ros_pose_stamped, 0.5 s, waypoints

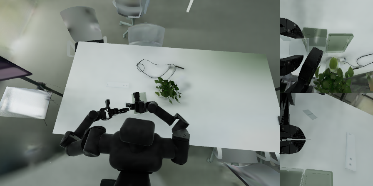R 322 134 155, 21 61 -76, 35 -78 -53, 2. L 269 129 143, 29 -80 -53, 18 -50 85, 46. Camera 67 -8 1360, 31 2 -95, 7 -100 0
right_pose: {position: {x: 0.3223, y: 0.1345, z: 0.1548}, orientation: {x: -0.929, y: -0.134, z: -0.158, w: 0.305}}
right_gripper: {position: 0.0020}
left_pose: {position: {x: 0.2689, y: 0.1292, z: 0.1433}, orientation: {x: 0.861, y: 0.152, z: 0.085, w: 0.478}}
left_gripper: {position: 0.0458}

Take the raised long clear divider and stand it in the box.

right_pose: {position: {x: 0.3226, y: 0.1292, z: 0.1531}, orientation: {x: -0.934, y: -0.133, z: -0.158, w: 0.292}}
right_gripper: {position: 0.0000}
left_pose: {position: {x: 0.2603, y: 0.1526, z: 0.1539}, orientation: {x: 0.866, y: 0.145, z: 0.081, w: 0.473}}
left_gripper: {position: 0.0638}
